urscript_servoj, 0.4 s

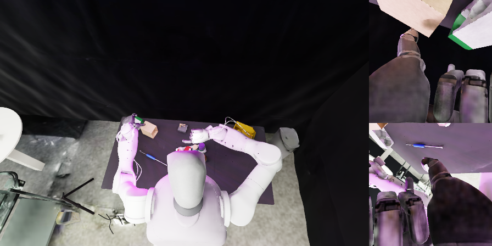R joints 110 -40 -33 93 -116 -47 30, 413 14 247, 24 63 -74, 15 -78 -61, 34, tips -46 -74 199, -44 -117 199, -25 -78 97, -4 -80 91, 14 -84 82. L joints 38 -32 80 69 -125 20 -22, 613 383 124, 37 -30 -88, 70 71 5, 86, tips -55 55 195, -57 158 194, -22 83 95, -3 85 90, 15 90 78. Camera -93 -1 1357, 50 3 -87, 4 -100 -1
servoj([1.9133, -0.6993, -0.5691, 1.6265, -2.0316, -0.8182, 0.5310]) # right
rq_move(165) # right
set_thumb([-0.046, -0.074, 0.199]) # right
set_index([-0.044, -0.117, 0.199]) # right
set_middle([-0.025, -0.078, 0.097]) # right
set_ring([-0.004, -0.080, 0.091]) # right
set_little([0.014, -0.084, 0.082]) # right
servoj([0.6641, -0.5560, 1.3955, 1.1976, -2.1746, 0.3501, -0.3768]) # left
rq_move(25) # left
set_thumb([-0.055, 0.055, 0.195]) # left
set_index([-0.057, 0.158, 0.194]) # left
set_middle([-0.022, 0.083, 0.095]) # left
set_ring([-0.003, 0.085, 0.090]) # left
set_little([0.015, 0.090, 0.078]) # left

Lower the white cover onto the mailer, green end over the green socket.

rq_move(158) # right
set_thumb([-0.045, -0.075, 0.199]) # right
set_little([0.014, -0.085, 0.082]) # right
servoj([0.6105, -0.5289, 1.5669, 1.1704, -2.2288, 0.3693, -0.5056]) # left
rq_move(16) # left
